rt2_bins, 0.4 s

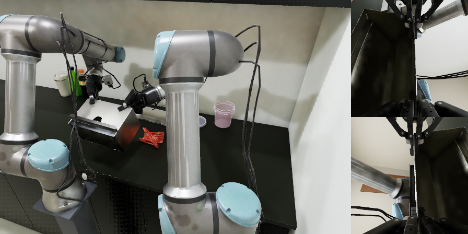R 312 212 230, -73 66 -21, 24 -4 -97, 6. L 328 365 229, -85 -48 -20, -24 3 97, 6. Camera -422 -276 744, 79 27 -54, 31 -95 -1

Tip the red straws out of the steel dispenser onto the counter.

0 128 143 134 125 100 130 255 128 143 134 125 101 128 255
